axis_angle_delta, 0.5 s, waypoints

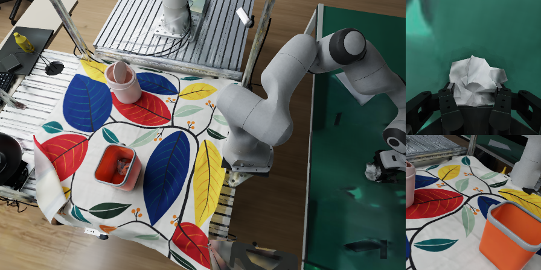R -605 -58 9, 0 0 -100, 24 -97 0, 49. Camera 69 386 998, 10 -41 -91, -97 -23 0

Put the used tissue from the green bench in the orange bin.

position: 0.2 -0.1 3.2; rotation: -0.23 -0.69 -0.69 0.3; gripper: 0.9
